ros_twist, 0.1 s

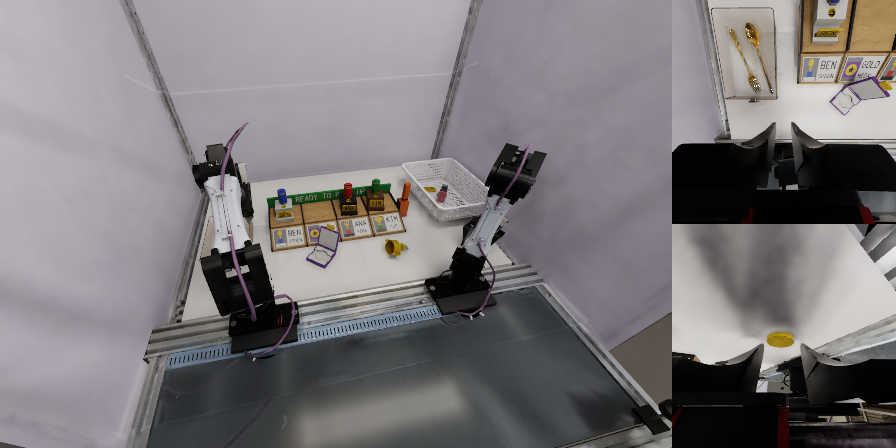R 133 -439 23, -9 17 -98, -86 -51 -1, 60. L 208 326 228, 58 -1 -81, 0 -100 1, 25. Camera -432 176 756, 72 -14 -68, -19 -98 0

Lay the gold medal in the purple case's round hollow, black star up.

right_twist: {linear: {x: -0.005, y: 0.004, z: -0.015}, angular: {x: 0.00, y: 0.00, z: 0.00}}
right_gripper: {position: 0.060}
left_twist: {linear: {x: 0.000, y: 0.000, z: 0.000}, angular: {x: 0.00, y: 0.00, z: 0.00}}
left_gripper: {position: 0.024}
